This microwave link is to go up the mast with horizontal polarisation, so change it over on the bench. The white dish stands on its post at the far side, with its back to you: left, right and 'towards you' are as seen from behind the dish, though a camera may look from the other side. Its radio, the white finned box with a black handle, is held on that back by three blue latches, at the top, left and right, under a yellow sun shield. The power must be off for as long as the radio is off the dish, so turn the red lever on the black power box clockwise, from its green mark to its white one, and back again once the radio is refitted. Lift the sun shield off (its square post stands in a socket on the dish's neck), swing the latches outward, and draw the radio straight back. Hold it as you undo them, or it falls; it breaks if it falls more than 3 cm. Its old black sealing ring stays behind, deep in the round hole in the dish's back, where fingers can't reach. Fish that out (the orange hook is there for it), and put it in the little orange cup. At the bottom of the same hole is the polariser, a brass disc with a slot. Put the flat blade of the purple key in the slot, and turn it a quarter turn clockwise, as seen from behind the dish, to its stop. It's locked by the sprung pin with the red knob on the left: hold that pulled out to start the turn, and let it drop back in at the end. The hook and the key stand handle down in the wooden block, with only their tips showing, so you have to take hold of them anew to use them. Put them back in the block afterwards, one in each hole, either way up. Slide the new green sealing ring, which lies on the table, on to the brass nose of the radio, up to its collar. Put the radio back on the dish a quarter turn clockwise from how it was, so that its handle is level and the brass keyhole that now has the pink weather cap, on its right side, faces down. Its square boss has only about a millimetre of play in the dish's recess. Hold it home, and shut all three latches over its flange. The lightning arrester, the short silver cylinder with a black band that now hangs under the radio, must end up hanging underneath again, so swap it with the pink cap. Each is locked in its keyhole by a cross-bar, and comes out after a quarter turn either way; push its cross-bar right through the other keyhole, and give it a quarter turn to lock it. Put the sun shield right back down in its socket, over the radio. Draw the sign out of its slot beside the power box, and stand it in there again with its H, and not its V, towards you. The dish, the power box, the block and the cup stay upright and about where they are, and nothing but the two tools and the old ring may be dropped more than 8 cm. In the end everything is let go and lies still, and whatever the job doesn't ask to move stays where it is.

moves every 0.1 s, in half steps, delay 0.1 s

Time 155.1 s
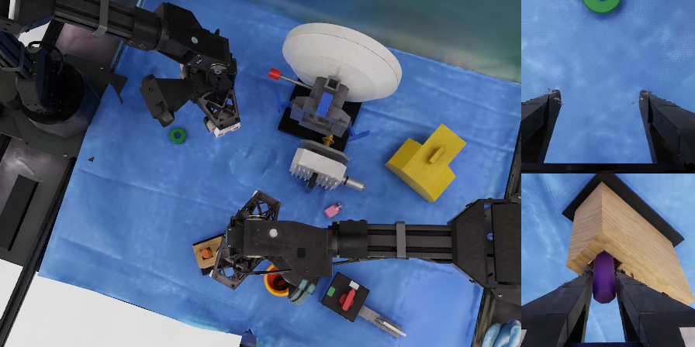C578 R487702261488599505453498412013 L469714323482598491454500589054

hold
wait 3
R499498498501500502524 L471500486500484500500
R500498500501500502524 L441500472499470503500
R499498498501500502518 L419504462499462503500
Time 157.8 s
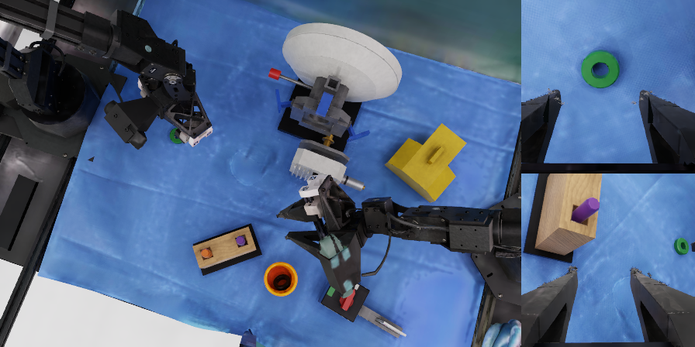C578 R505687267420559506469450581035 L455713316485598486433500574054

R544528539454602512500
R539536538457604511500
R534542535463604507500
R524546530466604506500
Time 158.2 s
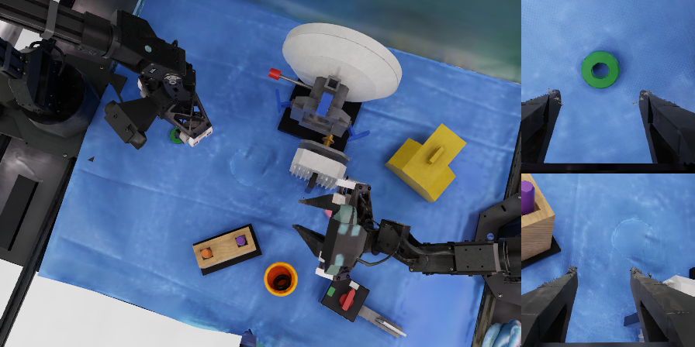C578 R512691273431559542537479590035 L455713316485598486433500574054

R515542527471604507500
R510540524475600506500
R507536521478594505500
R506534519480592504500
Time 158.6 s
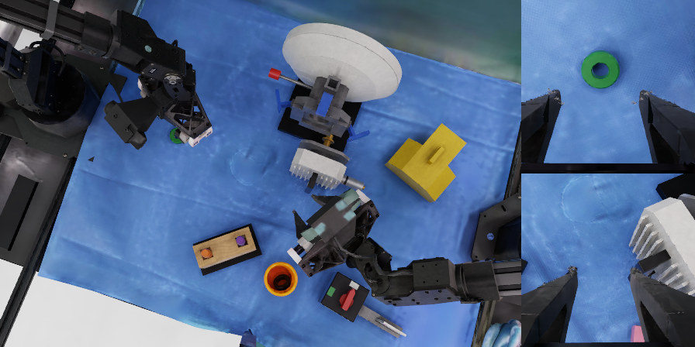C578 R514697277458565563580494559035 L455713316485598486433500574054

R505532517480590504500
R507532517482588502500
R507528521482590502500
R510530526480590498500
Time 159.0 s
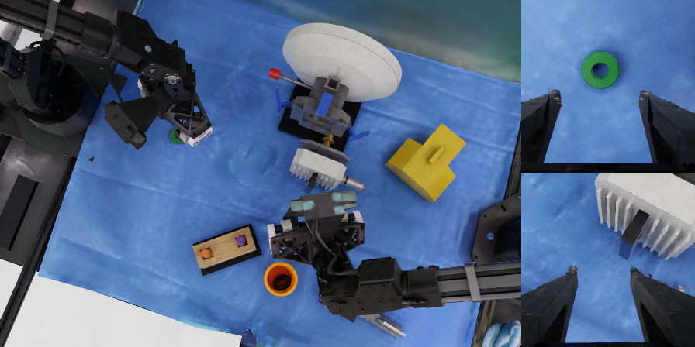C578 R515703278497574567600503502035 L455713316485598486433500574054

R508526525480590498500
R507516521488558495500
R503508516497526497500
R501502510501508497500
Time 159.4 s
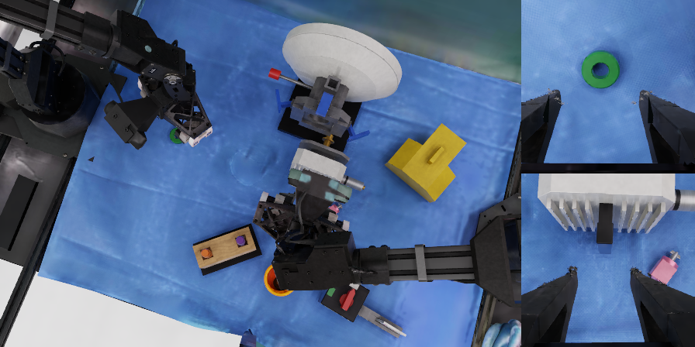C578 R517706281521579557593500464035 L455713316485598486433500574054

R500502508
R500500508
R500500508
R500498508
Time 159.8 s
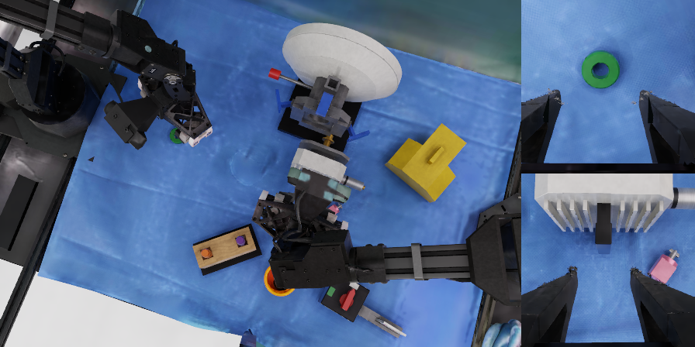C578 R517706281522579557593500463035 L455713316485598486433500574054

R500500508
R500500508
R500500506
hold
